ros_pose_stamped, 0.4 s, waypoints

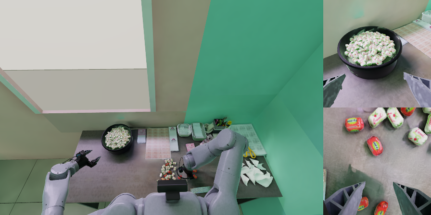R 267 -154 52, 0 0 -100, 97 25 0, 38. L 360 493 202, 70 -41 -58, -52 -86 -2, 83. Camera -56 46 1220, 63 -2 -77, -2 -100 1
right_pose: {position: {x: 0.2672, y: -0.1543, z: 0.0524}, orientation: {x: -0.613, y: -0.790, z: -0.002, w: 0.001}}
right_gripper: {position: 0.0385}
left_pose: {position: {x: 0.3605, y: 0.4929, z: 0.2017}, orientation: {x: 0.855, y: -0.241, z: 0.445, w: 0.116}}
left_gripper: {position: 0.0826}

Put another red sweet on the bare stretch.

right_pose: {position: {x: 0.2485, y: -0.1074, z: 0.0515}, orientation: {x: -0.431, y: -0.902, z: -0.001, w: 0.000}}
right_gripper: {position: 0.0386}
